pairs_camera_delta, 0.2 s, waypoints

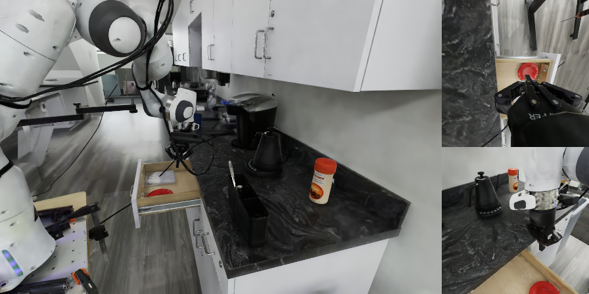R -202 82 992, -19 93 32, -95 -8 -31, 0. Camera 710, 2 -93 -37

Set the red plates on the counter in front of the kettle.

position x=-6 y=+8 z=+9 rotation rx=+0.0 ry=+0.0 rz=-0.1 grip=+40
